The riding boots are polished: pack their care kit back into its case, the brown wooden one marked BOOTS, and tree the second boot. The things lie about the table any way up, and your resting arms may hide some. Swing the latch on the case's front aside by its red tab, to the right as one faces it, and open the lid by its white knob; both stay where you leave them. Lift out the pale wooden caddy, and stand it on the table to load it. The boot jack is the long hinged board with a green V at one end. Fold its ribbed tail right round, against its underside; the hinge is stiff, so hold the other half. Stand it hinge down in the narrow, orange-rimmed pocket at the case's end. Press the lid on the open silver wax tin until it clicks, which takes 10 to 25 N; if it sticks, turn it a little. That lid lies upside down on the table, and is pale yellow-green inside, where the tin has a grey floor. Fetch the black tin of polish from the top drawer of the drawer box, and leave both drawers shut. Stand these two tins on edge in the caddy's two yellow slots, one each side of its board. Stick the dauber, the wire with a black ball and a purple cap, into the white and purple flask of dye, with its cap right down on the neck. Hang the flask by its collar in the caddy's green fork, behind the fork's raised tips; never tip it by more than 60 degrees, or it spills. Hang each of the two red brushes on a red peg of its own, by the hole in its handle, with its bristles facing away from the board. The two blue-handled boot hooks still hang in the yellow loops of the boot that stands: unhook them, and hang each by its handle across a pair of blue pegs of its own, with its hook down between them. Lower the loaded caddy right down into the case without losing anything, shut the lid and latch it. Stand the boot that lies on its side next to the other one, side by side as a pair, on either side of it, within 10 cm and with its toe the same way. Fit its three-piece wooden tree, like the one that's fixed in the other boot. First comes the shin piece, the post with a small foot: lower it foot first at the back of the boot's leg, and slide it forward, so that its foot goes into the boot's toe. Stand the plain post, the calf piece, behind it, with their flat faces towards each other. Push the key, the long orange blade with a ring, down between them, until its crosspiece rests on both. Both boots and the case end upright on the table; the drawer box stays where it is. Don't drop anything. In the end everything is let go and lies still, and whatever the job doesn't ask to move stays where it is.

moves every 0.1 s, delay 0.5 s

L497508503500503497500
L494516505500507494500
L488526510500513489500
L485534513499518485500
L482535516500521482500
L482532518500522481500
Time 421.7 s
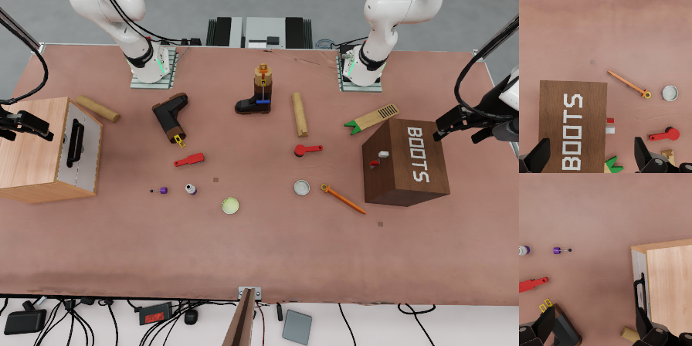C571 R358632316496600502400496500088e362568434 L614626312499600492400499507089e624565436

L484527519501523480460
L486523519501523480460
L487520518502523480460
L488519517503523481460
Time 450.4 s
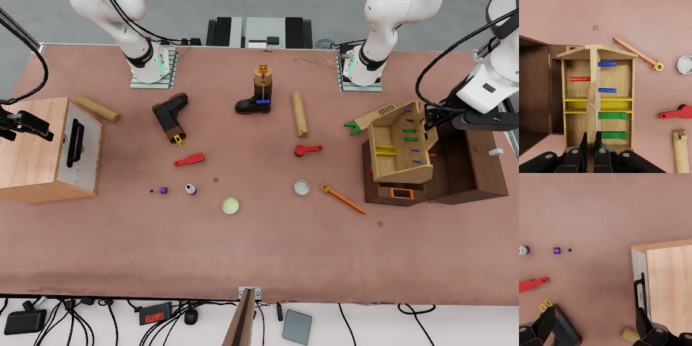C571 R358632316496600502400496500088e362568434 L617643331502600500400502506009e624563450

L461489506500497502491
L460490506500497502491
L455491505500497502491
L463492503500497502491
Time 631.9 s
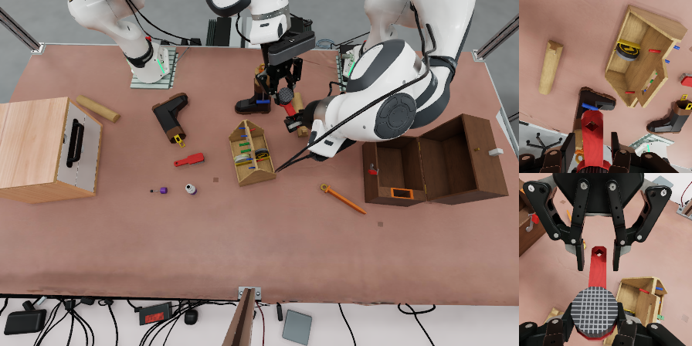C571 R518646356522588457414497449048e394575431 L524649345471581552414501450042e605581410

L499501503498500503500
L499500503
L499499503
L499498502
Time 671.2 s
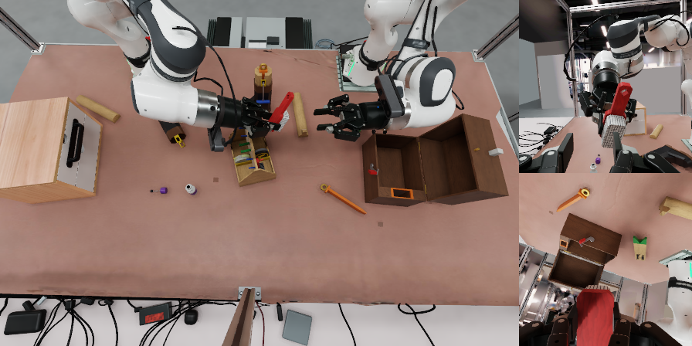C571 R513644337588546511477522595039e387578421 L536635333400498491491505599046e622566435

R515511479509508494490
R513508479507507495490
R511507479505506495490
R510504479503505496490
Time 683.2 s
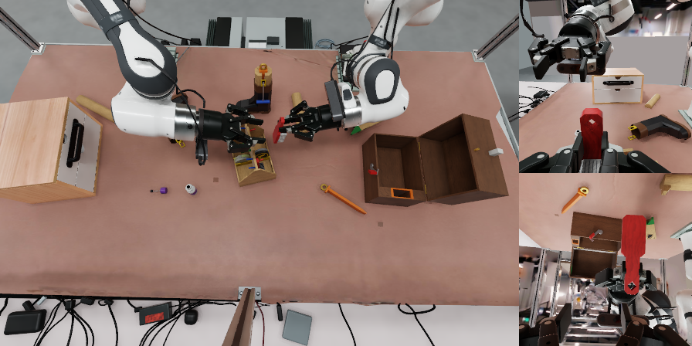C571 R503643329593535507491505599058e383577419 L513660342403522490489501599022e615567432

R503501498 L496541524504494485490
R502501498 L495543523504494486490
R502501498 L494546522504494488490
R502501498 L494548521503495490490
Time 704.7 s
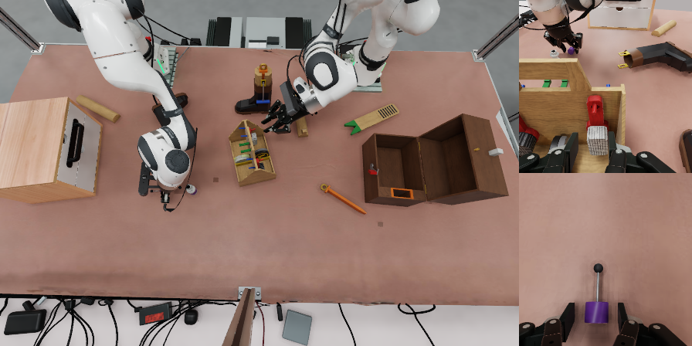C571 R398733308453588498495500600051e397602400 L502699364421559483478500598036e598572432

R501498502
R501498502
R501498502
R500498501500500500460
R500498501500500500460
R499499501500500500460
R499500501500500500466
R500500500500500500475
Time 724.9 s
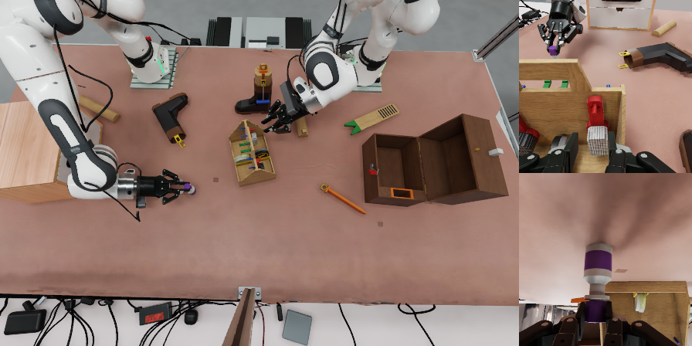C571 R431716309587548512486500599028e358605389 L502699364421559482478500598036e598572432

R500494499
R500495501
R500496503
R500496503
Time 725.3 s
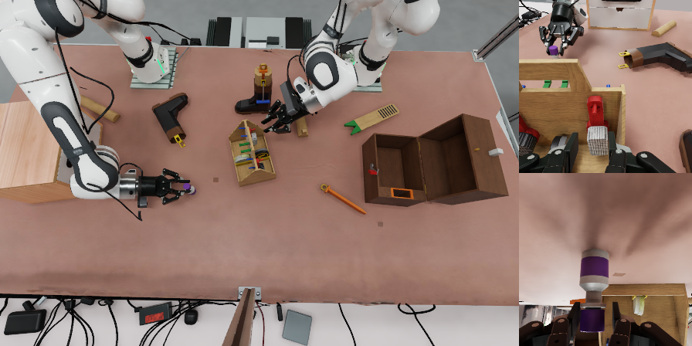C571 R431718309587548513486499599039e358606389 L502699364421559482478500598036e598572432

R500497503
R500497503
R500498504
R500499504
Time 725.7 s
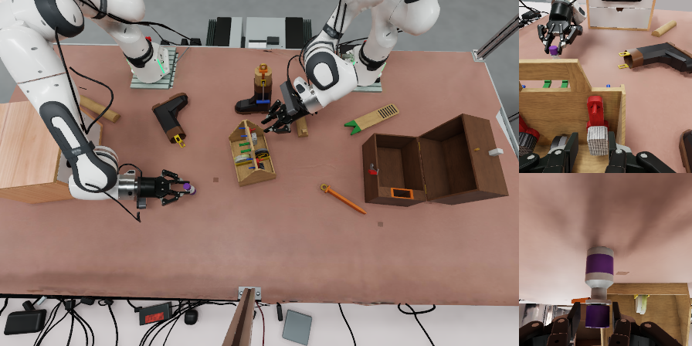C571 R431717308587548512486500599039e358606389 L502699364421559482478500598036e598572432

R499500504
R499500503
R499500502
hold
hold
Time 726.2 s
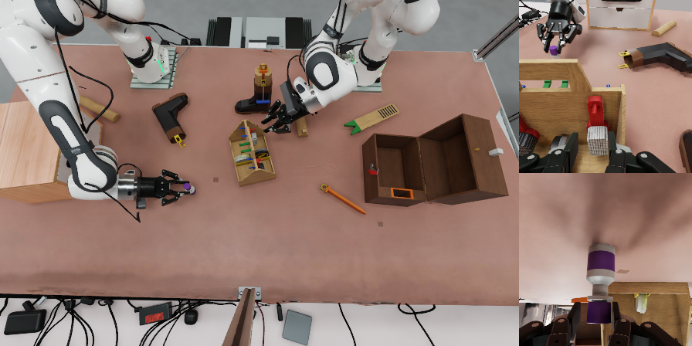C571 R431716308587548512486501599039e358606389 L502699364421559482478500598036e598572432

hold
hold
R491495498 L502489494500501501500
R482491497 L504478488
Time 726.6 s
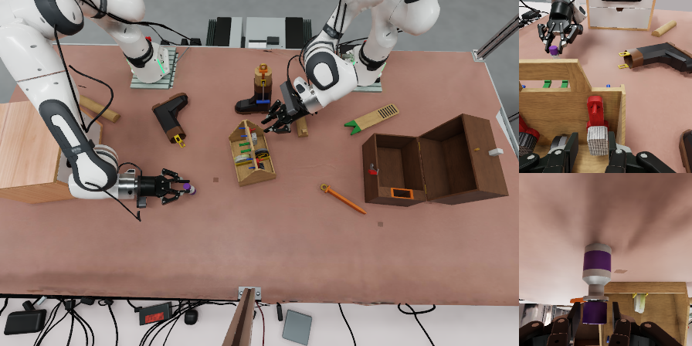C571 R431717309587548513485500599039e358605389 L502699364421559482478500598036e598572432

R477488496 L508465482501503501500
R475486498 L511456478502504502500
R476485500 L514452476502504502500
R482490503 L511463483502503502500
R484489504500496500500 L515467485503503500500
R485488505499496500500 L518469486503504498500
R483485505498495500500 L522467483504505497500
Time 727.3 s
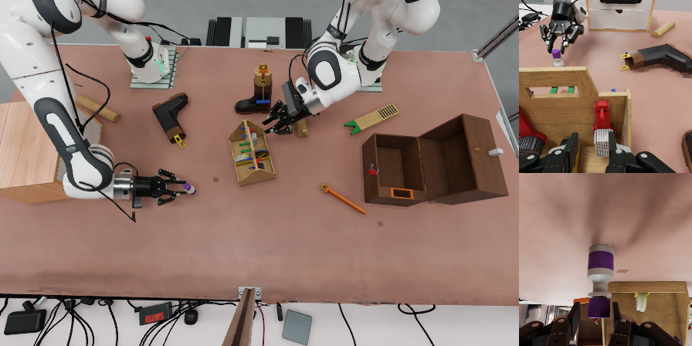C571 R427715307587549511487501599039e357604390 L504694361421559484480501598036e600571432

R484488505498495500500 L519471485503503498500
R488478506492492500500 L530467481504503495500
R492469507487489499500 L541465478504503492500
R496468508483488498500 L547467477505503489500
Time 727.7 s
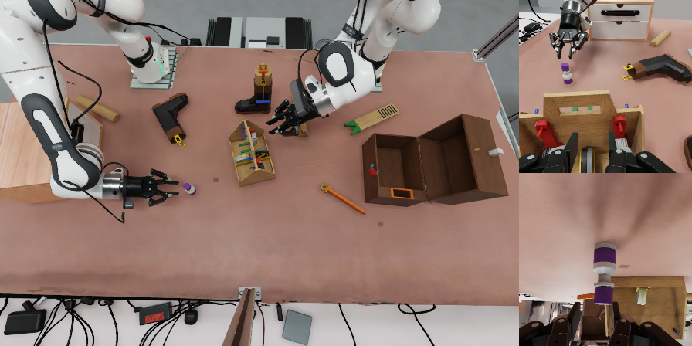C571 R422711306587548510488501599039e355602391 L507684354419558486483500599036e606568435

R497470509482488498500 L549470478504501489500
R498476510483488498500 L547477482504500489500
R498484510487490499500 L533485489503499491500
R498488509487490499500 L533490491503499490500
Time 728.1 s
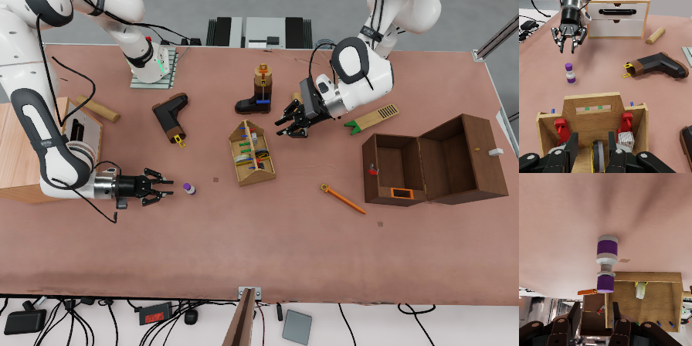C571 R419705305588547509487505599039e354600393 L515675348422562492489499599036e611566437

R498489508486490498500 L536492490503498489500
R498488508484489498500 L542492488503497487500
R497490507487491498500 L535491489502497490500
R497490507486491498524 L537492490502496490500
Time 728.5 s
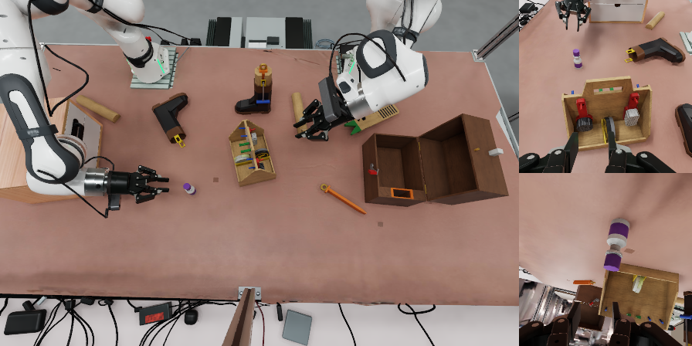C571 R419696305588547509479521596039e354595397 L530667341429570495491498600036e617565440

R498490506485490498524 L539494491502496489500
R498489506484489498523 L545495490502495487500
R499491505487491499511 L537495492502495489500
R499490506486490498500 L538496492502495489500
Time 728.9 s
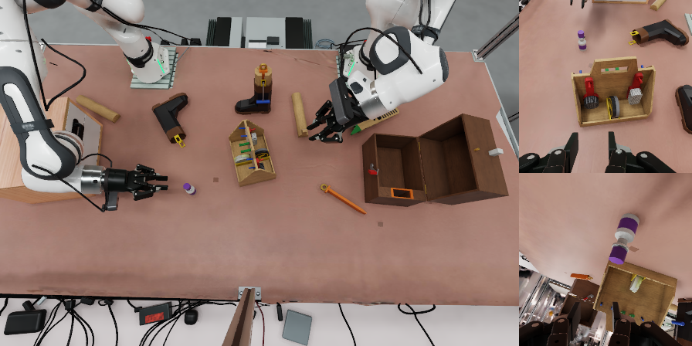C571 R419692306588547508474533591039e354592399 L540666338437578496490497599036e620564442

R498490506483490498500 L540498492502494488500
R498491506483489498500 L541499492501494488500
R498490506480488498500 L538500492501494489500
R498489505477487498500 L535500494501494490500
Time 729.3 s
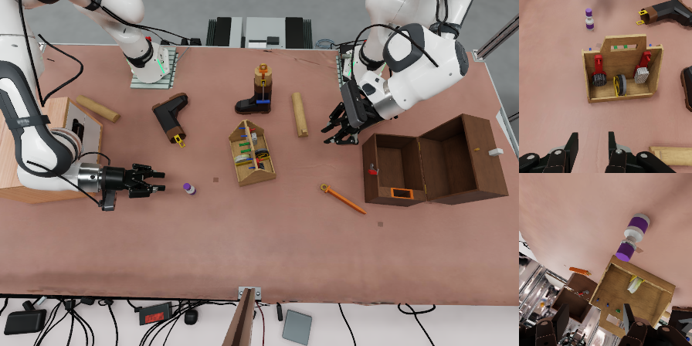C571 R419690306588547508469543585063e354591400 L551666336445584495487498599036e622564444

R499489505475487497500 L523499497501495492500
R498490504474486497500 L514497499501496495500
R498492504473487498500 L506496500500498497500
R499494503473487498500 L504496500
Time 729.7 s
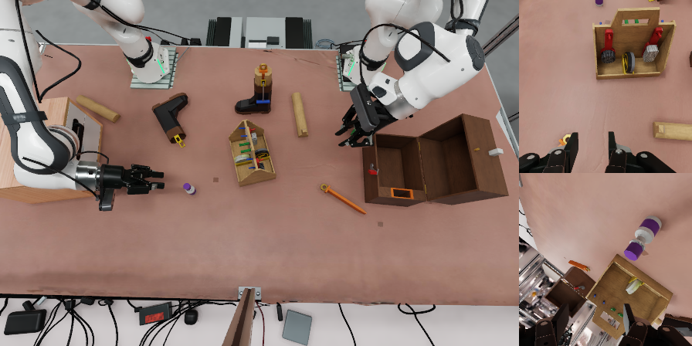C571 R419687306588547507465555576063e353590401 L562666334455589494483499599036e624564445

R499496502472487498500 L504496500
R500497501472487498500 L503496500
R499498500472488498500 L502496500
R499499499472488498500 L501496501
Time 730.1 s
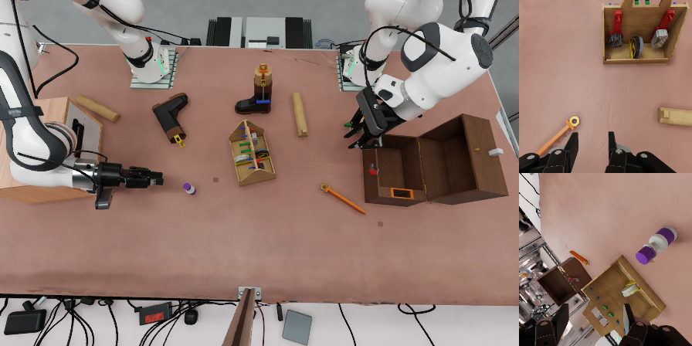C571 R419684307589546506458573555063e353588403 L570667332462592492479500598036e624564445

R499500499472489498500 L500498501
R500501499472489498500
R500502499472489497500
R500503499472489497500
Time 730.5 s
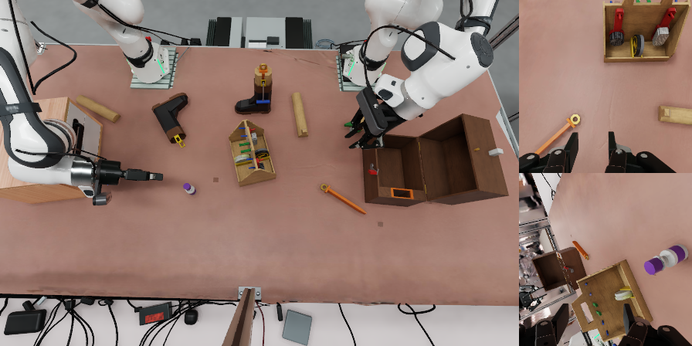C571 R419682308589546506455584528063e352587404 L571667332464593492479500598036e625564445

R500504498472489498500
R500506497471489498500
R501507497471489498500
R501508497472489498500
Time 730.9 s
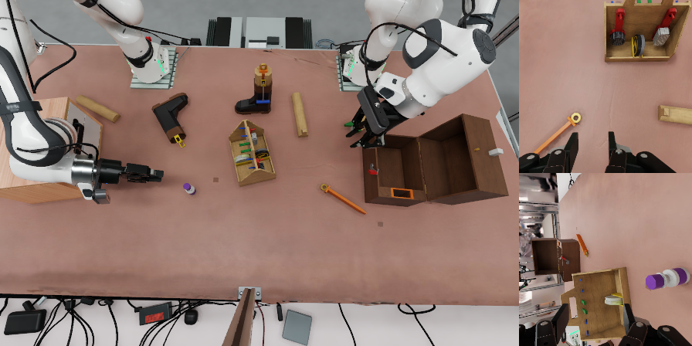C571 R419683308589546504454589500063e352586405 L571666332464593492478500598036e625564446

R501510497472489498500
R501512496472489498500
R501515495472489498500
R502517494472489497500
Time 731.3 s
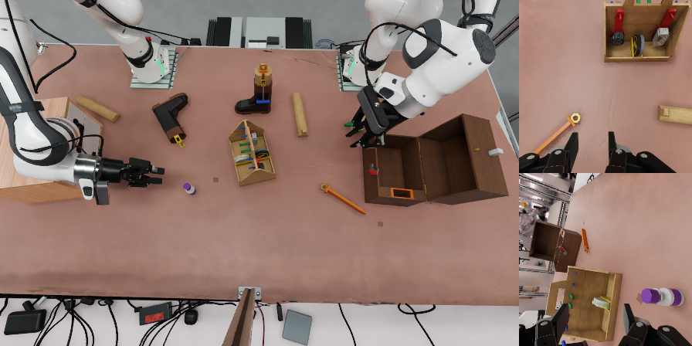C571 R419685309589546502457586472063e351586405 L571666332464593492478500598036e625564446

R502520493472489497500
R502522493472489497500
R502525492472489497500
R503526492472489497500
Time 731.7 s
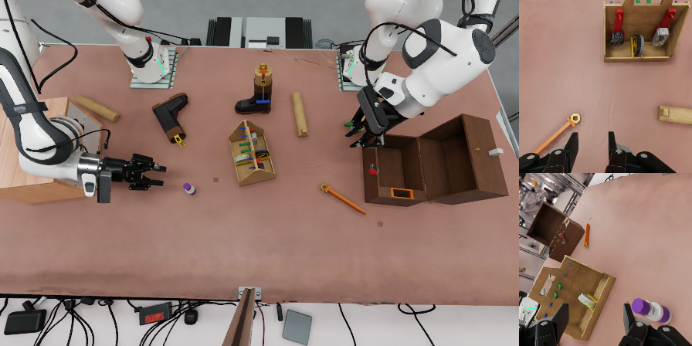C571 R419688310589546500461576449063e350586406 L571666332464593492478500598036e625564446

R503528491472489497500
R503530491472489497500
R503534491472489498500
R503537491472489498500
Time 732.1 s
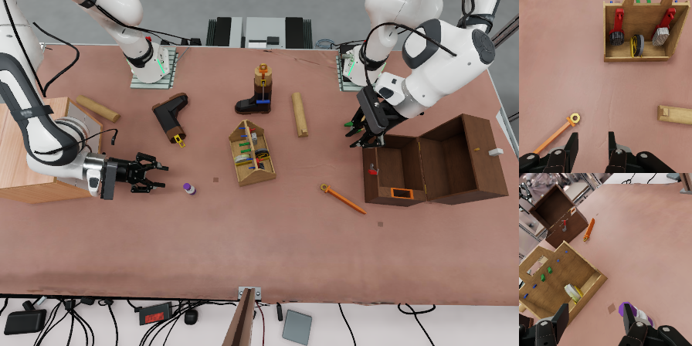C571 R419694311589546498469557424063e349587404 L571666332464593492478500598036e625564446

R503527491479492497500
R504525490483494497500
R504522488485495497500
R503521486486496497500
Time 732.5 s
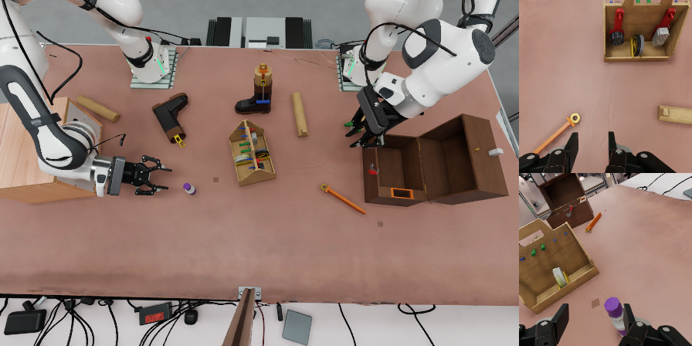C571 R419702311589546497479535409063e347591401 L571666332464593492478500598036e625564446

R504519486487497497500
R504514485490498496500
R504512484491498496500
R504510483492498496500
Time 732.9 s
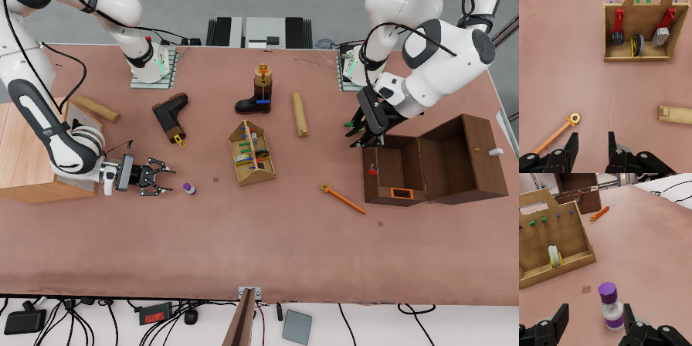C571 R419710312589546496486519403063e346595398 L571666332464593492478500598036e625564446

R503510483492499496500
R503511484492499497500
R503512485493499497500
R504511485493499497500
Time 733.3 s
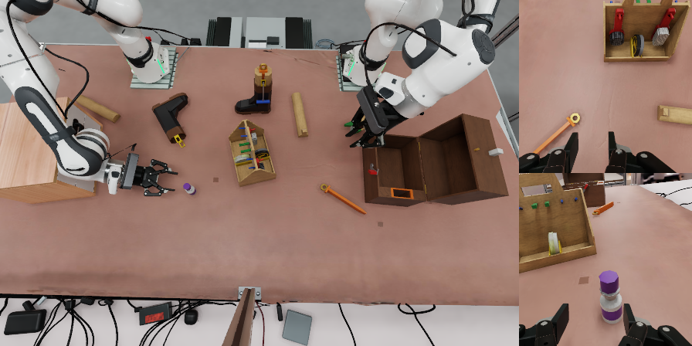C571 R418716313589546496490509401063e345598396 L571666332464593492478500598036e625564446

R504508485494499496500
R504505485495500496500
R504503485496500497500
R503502485496500497500
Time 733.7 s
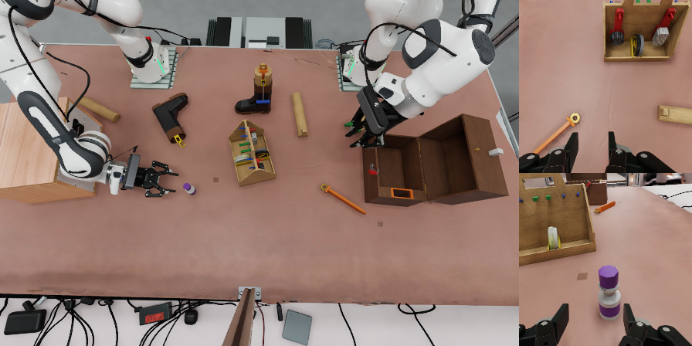C571 R418719313589545495492505400063e344600395 L571666332464593492478500598036e625564446

R503501485496500497500
R503501485496500497500
R503502487497500497500
R502504492498500498500
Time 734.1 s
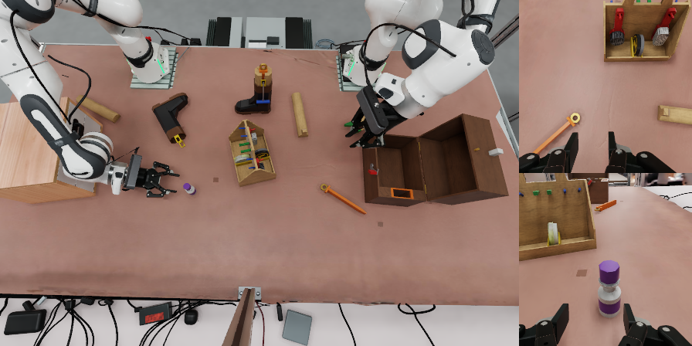C571 R419721313589545495493503400063e343602394 L571666332464593492478500598036e625564446

R501504496
R500502500
hold
R500498503
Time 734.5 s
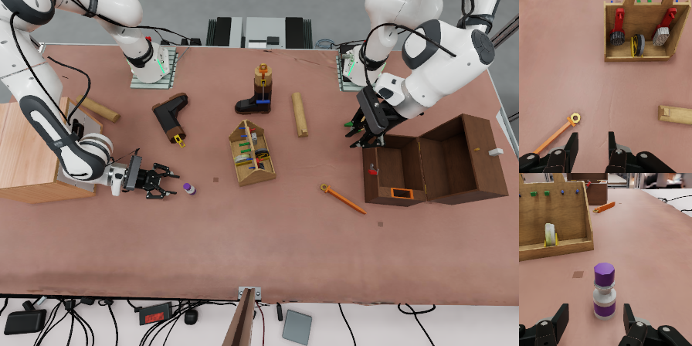C571 R419721311590544494493501400063e343603394 L571666332464593492478500598036e625564446

R500498503
R499499503
R498499503
R498499503
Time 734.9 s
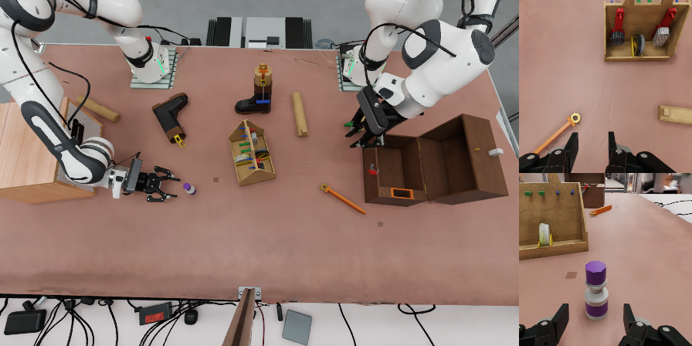C571 R419722308591542493492500400063e341606392 L571666332464593492478500598036e625564446

R498498503
R498498502
R498498502
R499499503
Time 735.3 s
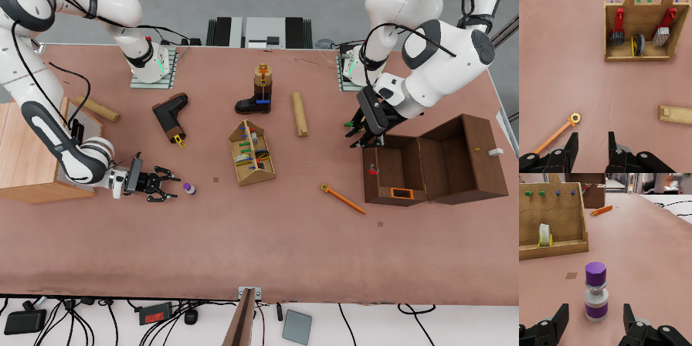C571 R420722308591542493493499400063e341606392 L571666332464593492478500598036e625564446

R499499503
R505509503
R511518503
R511518502
R517521500
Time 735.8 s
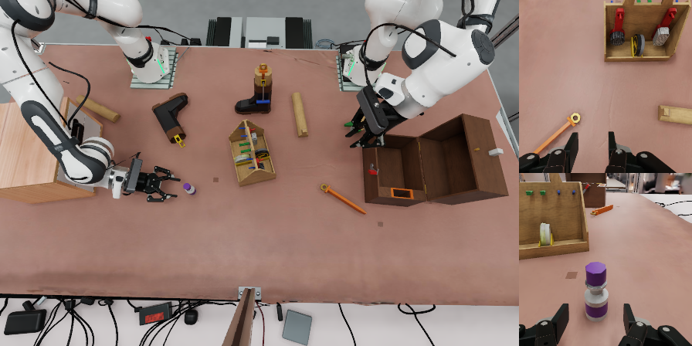C571 R420722308590542493493499400063e341606392 L571666332464593492478500598036e625564446

R520522498500499499500
R521523496
R520522493
R517519490
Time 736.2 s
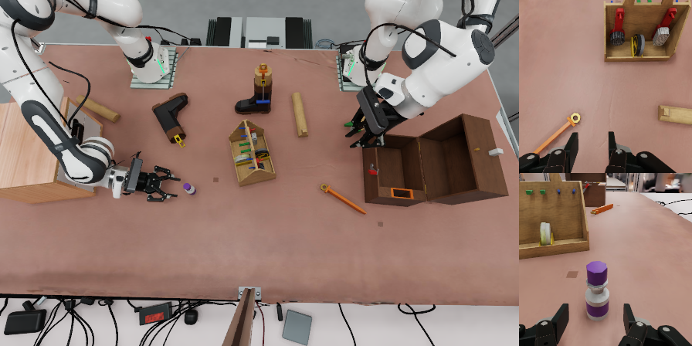C571 R420722309590543494493499400063e342606392 L571666332464593492478500598036e625564446

R516516489
R515514489
R516513489
R517512489
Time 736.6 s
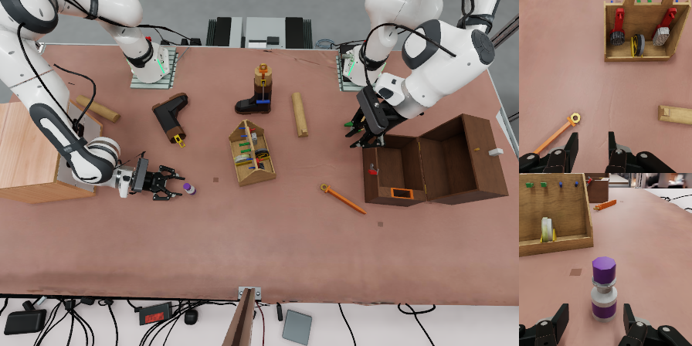C571 R423726311590544495494501400063e343607391 L571666332464593492478500598036e625564446

R517512489
R514511489499501497500
R512510489499501497500
R509509489499501497500
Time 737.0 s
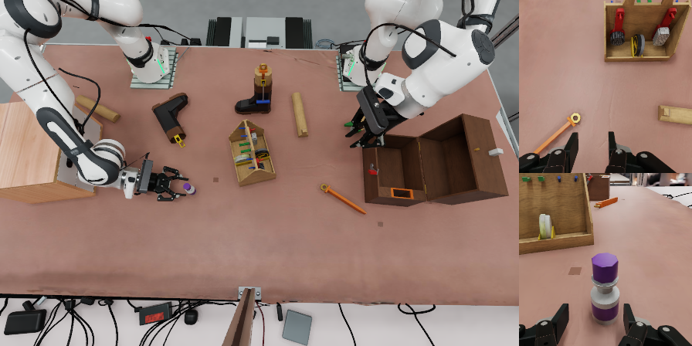C571 R426729311590544496495501400063e344609389 L571666332464593492478500598036e625564446

R508508490499501498500
R508508490
R508507491
R508507492
